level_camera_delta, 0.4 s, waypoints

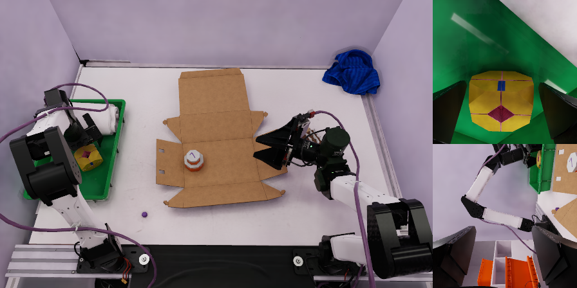R 116 723 434, -91 1 41, 0 100 -3, 72. L -447 908 529, -19 94 27, 81 0 59, 92. Camera 943, 0 85 52, 100 0 0

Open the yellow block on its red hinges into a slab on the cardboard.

R500500500500500500501 L500504499499502500501
